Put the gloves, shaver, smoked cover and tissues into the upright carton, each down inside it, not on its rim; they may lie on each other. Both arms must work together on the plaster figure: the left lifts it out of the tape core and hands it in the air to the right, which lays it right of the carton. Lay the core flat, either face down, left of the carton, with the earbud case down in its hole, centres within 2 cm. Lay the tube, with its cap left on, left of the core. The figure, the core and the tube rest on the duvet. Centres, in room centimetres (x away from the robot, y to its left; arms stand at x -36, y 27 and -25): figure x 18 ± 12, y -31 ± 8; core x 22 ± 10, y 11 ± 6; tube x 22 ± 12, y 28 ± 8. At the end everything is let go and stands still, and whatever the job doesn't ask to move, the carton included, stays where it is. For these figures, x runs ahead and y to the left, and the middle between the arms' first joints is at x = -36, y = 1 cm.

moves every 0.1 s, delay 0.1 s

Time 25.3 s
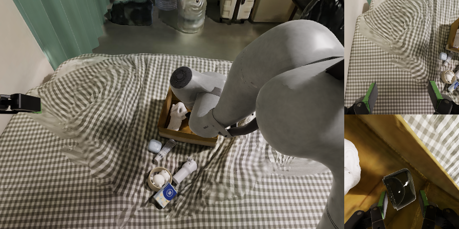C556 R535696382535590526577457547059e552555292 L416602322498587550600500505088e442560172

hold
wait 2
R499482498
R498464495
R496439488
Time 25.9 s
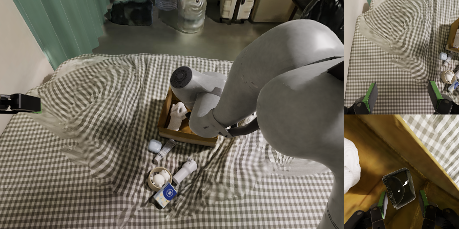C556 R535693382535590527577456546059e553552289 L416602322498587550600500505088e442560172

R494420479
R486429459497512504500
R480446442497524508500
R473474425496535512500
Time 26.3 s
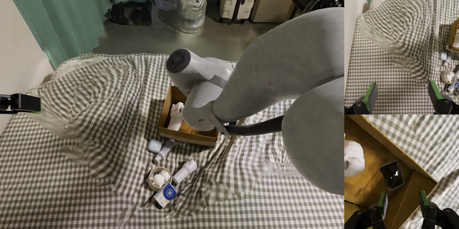C556 R531672376535591525583458537059e554544277 L416602322498587550600500505088e442560172

R467494416496542515500
R462506413497546516500
R461508413497547516500
R461506414497548516500
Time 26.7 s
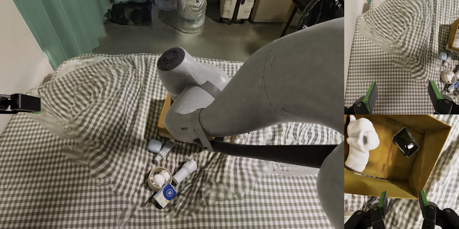C556 R521672351527596509596473497059e554538264 L416602322498587550600500505088e442560172

R461503415498548516500
R466514427499548516500
R470528438500547516500
R481541460500538514500
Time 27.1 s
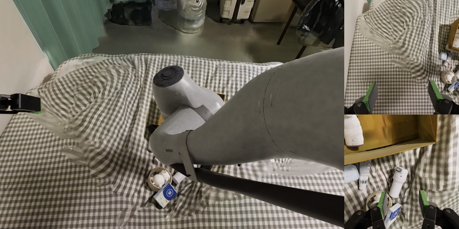C556 R511676328514599498586487451059e554536257 L416602322498587550600500505088e442560172

R489549478499531512500
R492536492499519508500
R492524500498512506500
R491512504498506504500
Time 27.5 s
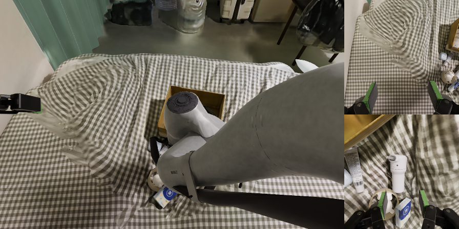C556 R510687321506600496573493432059e553536258 L416602322498587550600500505088e442560172

R490504506498504504500
R490501506499503503500
R490501506499503503500
R491501505499501502500
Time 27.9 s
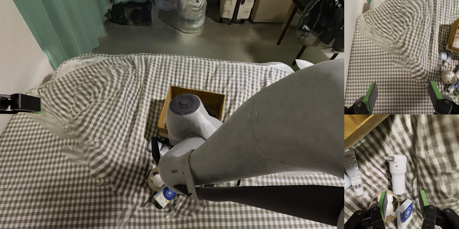C556 R510688321504600496571494430059e553537260 L416602322498587550600500505088e442560172

R492502504
R494503502
R496503500
R499502499
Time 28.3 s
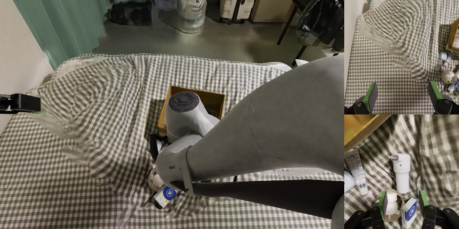C556 R508689322503600495571495429059e552537261 L416602322498587550600500505088e442560172

hold
R502499500
R502498500
R502498500
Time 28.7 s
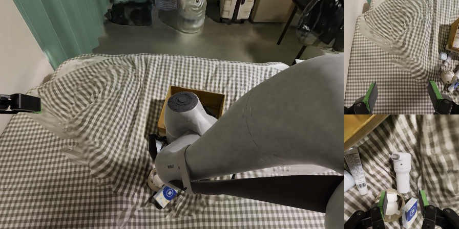C556 R507689322503600495571494430059e552538262 L416602322498587550600500505088e442560172

R501498500
R501498499
R501498499
R501498499
R501498500
R501513498
R502528497
R502542496
